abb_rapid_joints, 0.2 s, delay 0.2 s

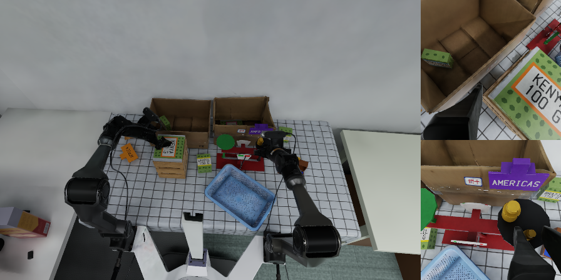R joints 8 74 -50 1 26 -1, 359 -257 201, 69 8 -72, 12 -99 0, 27. L joints 3 89 -70 -41 57 62, 371 194 210, 37 -52 -77, -70 -70 14, 100. Camera -155 -40 1026, 54 3 -84, 7 -100 2
T_ROB_R: MoveAbsJ [8.3,73.9,-50.4,0.9,26.1,-1.1], vmax, fine, tool0;
T_ROB_R: g_MoveTo 26.9;
T_ROB_L: MoveAbsJ [3.4,88.7,-69.8,-40.8,56.8,62.0], vmax, fine, tool0;
T_ROB_L: g_MoveTo 100.2;

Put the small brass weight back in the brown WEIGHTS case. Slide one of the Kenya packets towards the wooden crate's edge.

T_ROB_R: MoveAbsJ [8.3,74.1,-50.3,0.9,25.6,-1.1], vmax, fine, tool0;
T_ROB_R: g_MoveTo 25.8;
T_ROB_L: MoveAbsJ [2.0,88.1,-66.8,-40.7,53.5,62.5], vmax, fine, tool0;
T_ROB_L: g_MoveTo 100.1;
